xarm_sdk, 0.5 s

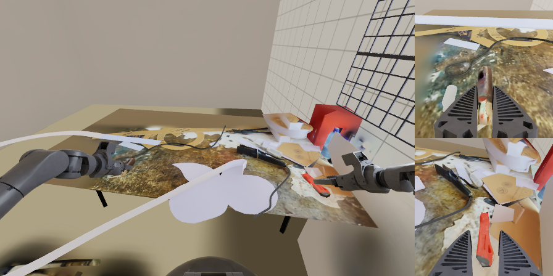R 431 -491 65, 70 12 -71, 23 -97 6, 61. L 520 422 54, 74 -5 -68, -6 -100 0, 33. Base. Camera -119 26 599, 86 0 -50, 0 -100 1
right.set_servo_cartesian([430.9, -490.7, 65.4, 174.8, -44.7, 16.9])
right.set_gripper_position(436)
left.set_servo_cartesian([520.2, 422.0, 54.0, -179.9, -47.5, -3.7])
left.set_gripper_position(233)
base.move(0.0, 0.0, 0.0)

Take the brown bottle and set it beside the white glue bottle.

right.set_servo_cartesian([447.1, -489.4, 44.0, 174.9, -44.1, 17.1])
right.set_gripper_position(441)
left.set_servo_cartesian([519.7, 423.9, 37.8, -179.5, -47.4, -3.9])
left.set_gripper_position(0)
base.move(-0.1, 0.1, 0.0)
